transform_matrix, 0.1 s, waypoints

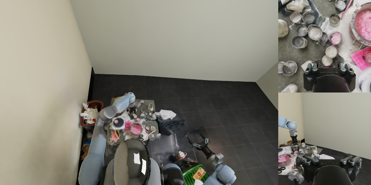R 304 -454 302, 90 35 -25, 37 -93 4, 103. L 613 26 17, -7 -11 -99, -87 50 0, 53. Camera -55 -10 1253, 62 -1 -78, 2 -100 3
right matrix: 0.219 0.375 0.901 0.304 0.129 -0.926 0.354 -0.454 0.967 0.039 -0.252 0.302; gripper: 0.103
left matrix: -0.496 -0.866 -0.065 0.613 -0.859 0.501 -0.105 0.026 0.124 0.004 -0.992 0.017; gripper: 0.053

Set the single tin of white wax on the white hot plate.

left matrix: -0.486 -0.871 -0.068 0.612 -0.863 0.491 -0.122 0.022 0.139 -0.001 -0.990 0.015; gripper: 0.030
